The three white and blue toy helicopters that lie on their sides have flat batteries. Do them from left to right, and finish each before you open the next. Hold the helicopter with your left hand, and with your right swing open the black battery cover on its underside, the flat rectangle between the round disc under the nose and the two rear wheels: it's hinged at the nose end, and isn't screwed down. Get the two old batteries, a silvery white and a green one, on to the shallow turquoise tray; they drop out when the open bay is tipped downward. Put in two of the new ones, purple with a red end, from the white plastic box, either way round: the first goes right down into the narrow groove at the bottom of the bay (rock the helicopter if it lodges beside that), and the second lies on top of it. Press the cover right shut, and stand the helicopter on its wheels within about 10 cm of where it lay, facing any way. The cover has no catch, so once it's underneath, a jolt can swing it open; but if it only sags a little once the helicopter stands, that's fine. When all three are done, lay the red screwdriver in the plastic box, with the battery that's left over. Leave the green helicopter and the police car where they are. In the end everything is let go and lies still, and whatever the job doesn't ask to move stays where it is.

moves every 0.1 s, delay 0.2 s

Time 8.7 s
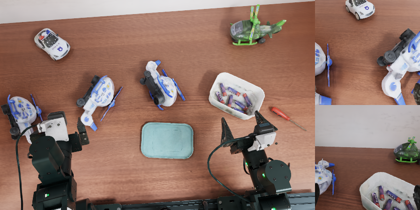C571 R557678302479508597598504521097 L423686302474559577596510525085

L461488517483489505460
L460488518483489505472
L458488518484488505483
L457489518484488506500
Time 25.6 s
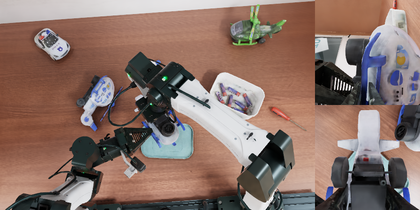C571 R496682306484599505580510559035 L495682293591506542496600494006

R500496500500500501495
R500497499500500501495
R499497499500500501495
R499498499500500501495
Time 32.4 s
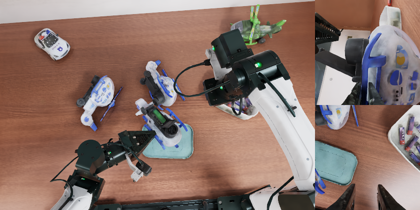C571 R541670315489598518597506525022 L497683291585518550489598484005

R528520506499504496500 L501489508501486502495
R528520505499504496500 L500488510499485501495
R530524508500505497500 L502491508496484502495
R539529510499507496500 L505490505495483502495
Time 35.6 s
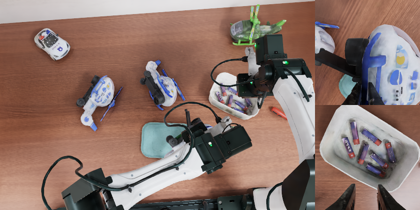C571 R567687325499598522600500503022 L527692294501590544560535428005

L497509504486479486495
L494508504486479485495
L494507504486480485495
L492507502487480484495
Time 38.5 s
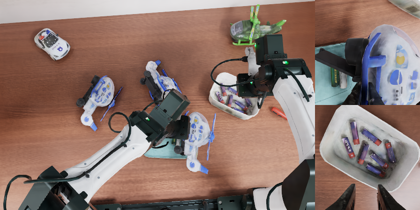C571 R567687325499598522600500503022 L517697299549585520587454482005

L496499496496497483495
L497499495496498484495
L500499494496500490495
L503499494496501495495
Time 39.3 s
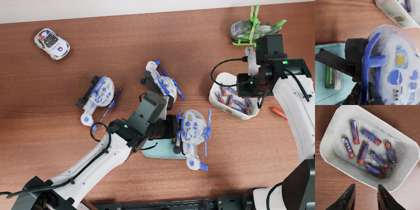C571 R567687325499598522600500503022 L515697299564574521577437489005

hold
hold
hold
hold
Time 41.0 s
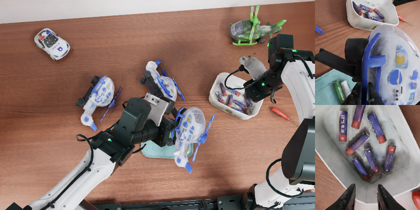C571 R575702325485599500582513556022 L512686300574557535564455438005

R499516506501476506500 L495490502527512506495
R497519506501479505500 L495490502527512506495
R494524504502485504500 L494491501526512507495
R491530502501490504500 L494491500526511507495
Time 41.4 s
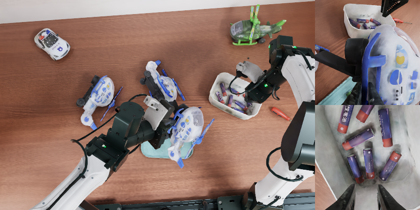C571 R576708326482598493568517571022 L510683301576551540558473424005

R491521497499494504500 L494490499527511507495
R491511496498496504500 L494490499526512507495
R492501499500497503500 L494490498526512507495
R493499501501497503500 L494490498527512507495
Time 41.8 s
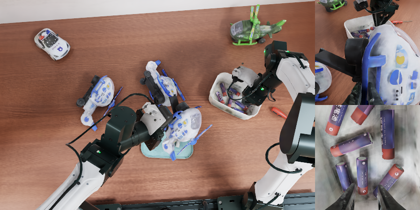C571 R576715326481598493563518576022 L508680301579543545550499413005

R493499500501498503500 L495490495527511507495
R493499500501498503500 L495490495527511507495
R494499500 L495491494527511506495
R496499500 L495492494527510506495
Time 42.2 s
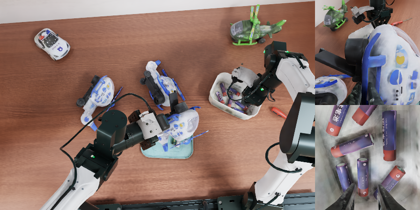C571 R576715326480598493562518576022 L506677300582535546541520411005

R497499500 L496494492526510506495
R498499500 L496495491526509507495
L496497491527508507495
L496498491527508506495
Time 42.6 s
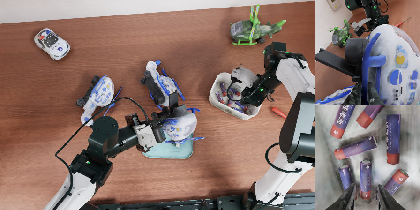C571 R575716326479597493561519577022 L504673298585524546531548418005

L496501492527507507495
L496503492526506507495
L495505493526505508495
L495506494526504509495
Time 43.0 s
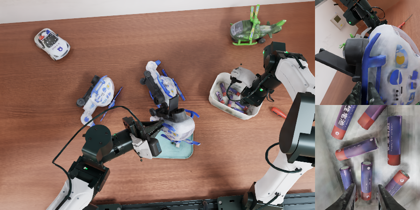C571 R575716326478597493561519577022 L502672295588514546524570432005

L494510495526504510495
L494512497525504510495
L493516498524503511495
L492518498524503512495
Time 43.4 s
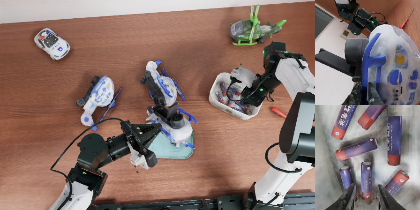C571 R575716326478597493561519577022 L500673293589508545517585451005

L492518499523503512495
L493517500521503511495
L494515500517503510495
L495514500515502509495
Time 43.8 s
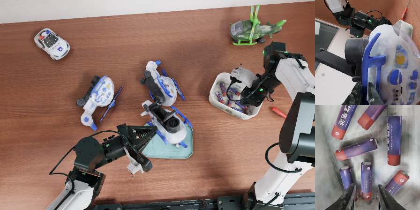C571 R575716326478597493561519577022 L498676293590505544508596472005

L495512500514502508495
L495512501513501508495
L495513501512501507495
L496510501509501506495
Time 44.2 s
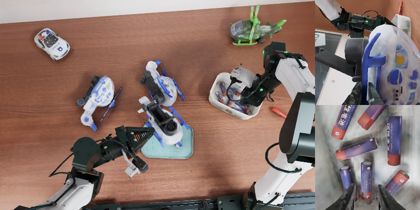C571 R575716326478597493561519577022 L496679292591505542500599488005

L498509502505500504495
L499507502502500503495
L499507502
L499506503
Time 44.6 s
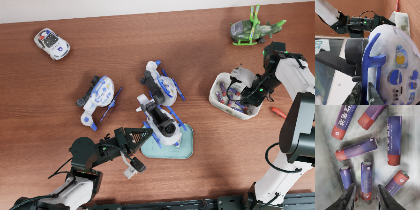C571 R575715326478597493561519577022 L495680292591504540497600495005

L499506503
L499505503
L499503503
L499501503
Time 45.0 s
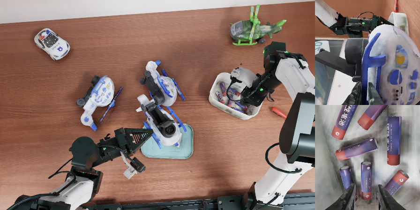C571 R575715326479597493561519577022 L495681292591506540496600495005

L499500503
L499500503
L500500502
hold
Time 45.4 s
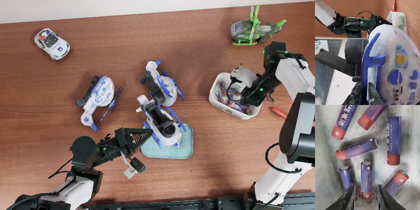C571 R575715326479597493561519577022 L495682292591506541496600494005

hold
hold
hold
hold
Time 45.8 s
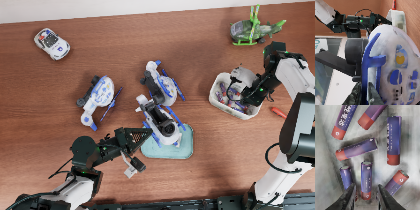C571 R575715326479597493561519577022 L495682293591506542496600494005

R498507500499501500500
R496513500499502500500
R495516499
R496518497498503500500
R497518496497503500500
R497517495496503500500
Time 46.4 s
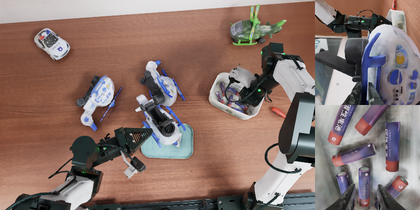C571 R573718327479598496561516577022 L495682293591506542496600494005

R498514495496502500495
R499513496496501500495
R500512495496501500500
R500511496496501500500
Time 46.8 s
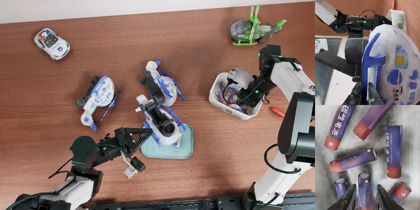C571 R573719327479598497562516577018 L495682293591507542496600494005

R500511496496501500500
R500511496496501500500
R500510496496501500500
R500507497
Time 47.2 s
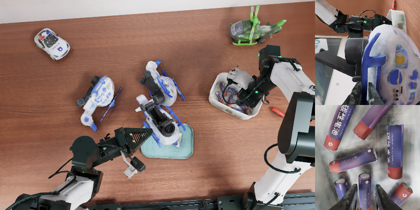C571 R573721326479598495563517576018 L495682293591507542496600494005

R500503499499501500495
R500501500500500500495
R500500500500500500493
R500501500500500500494
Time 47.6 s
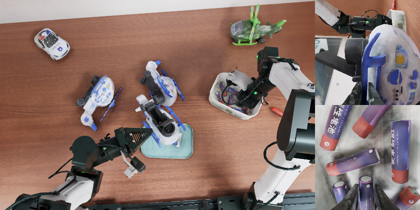C571 R573722326479598494563518575014 L495682293591506542496600494005

R500500500500500500495
R500500500500500500495
R500500500500500500506
R501486504502500500500
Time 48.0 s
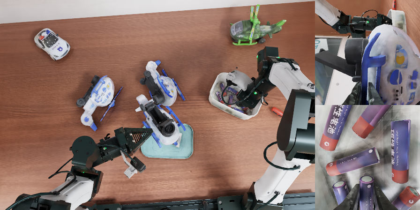C571 R573722326479598494563518575013 L495682293591506542496600494005

R501472509504500500500
R500458511505500500500
R499446515507500500500
R486440514508501500500
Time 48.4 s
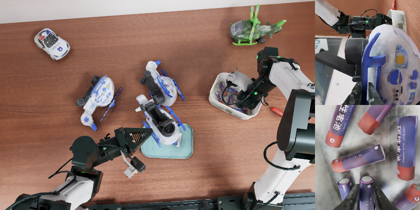C571 R572720325479597490563522574013 L495682293591506542496600494005

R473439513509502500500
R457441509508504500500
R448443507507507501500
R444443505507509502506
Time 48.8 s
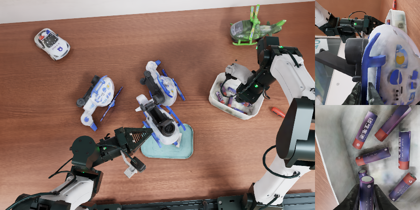C571 R563704326480598492563519575009 L495682293591506542496600494005

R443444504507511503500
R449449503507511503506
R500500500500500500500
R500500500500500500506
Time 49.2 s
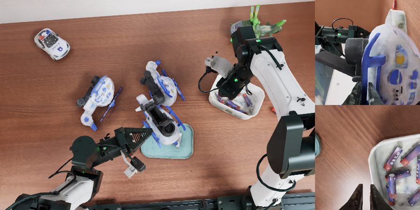C571 R546693325480598495566517573005 L495682293591506542496600494005

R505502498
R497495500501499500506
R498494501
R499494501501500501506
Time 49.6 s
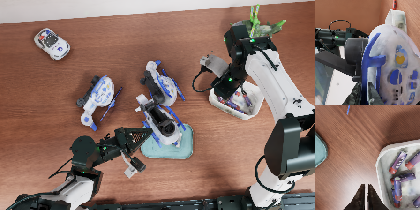C571 R547695325481598494566518573001 L495682293591506542496600494005

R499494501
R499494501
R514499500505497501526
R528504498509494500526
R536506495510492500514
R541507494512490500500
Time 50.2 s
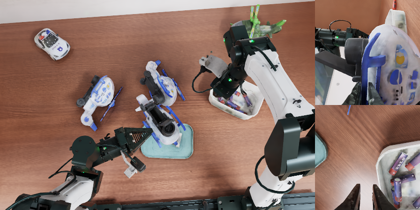C571 R550697325481598497565515575025 L495682293591506542496600494005

R539509494512489499500
R531508493510490499500
R524509494508491499500
R518510497507492499500
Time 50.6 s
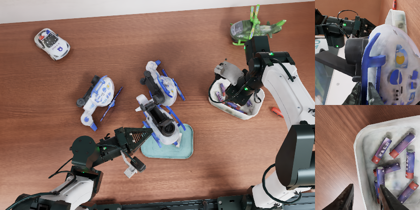C571 R561701324480598505560508579025 L495682293591506542496600494005

R516511497506493499500
R512506497505495500500
R508505497503497500500
R505505499503498500500
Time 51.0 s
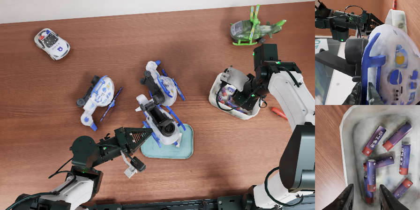C571 R565706323481598508555504583025 L495682293591506542496600494005

R504506499503499500500
R504507498
R504507497
R504508498
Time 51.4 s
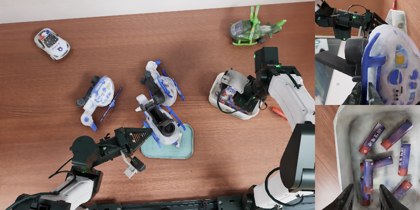C571 R566708324481598510554502584025 L495682293591506542496600494005

R504509498
R504507497
R504506496
R504505496
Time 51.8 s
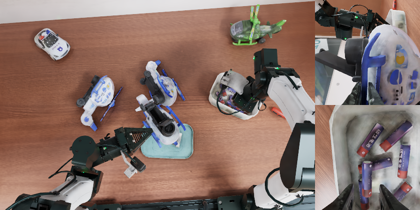C571 R566709324481597512554500584025 L495682293591506542496600494005

R504505496
R504505497
R503504497
R502503499
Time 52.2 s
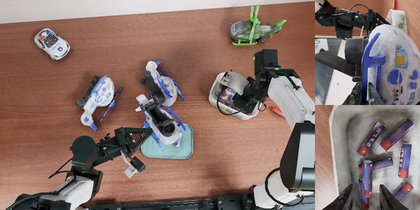C571 R566710324481598512554501584025 L495682293591506542496600494005

R501502499
hold
hold
hold
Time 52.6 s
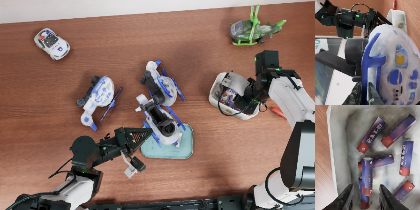C571 R567710323481598511554501584025 L495682293591506542496600494005

hold
R500508501494500505500
R500516501488500508500
R499516504488500509500
R497509510493499508500
R495503511498499506500
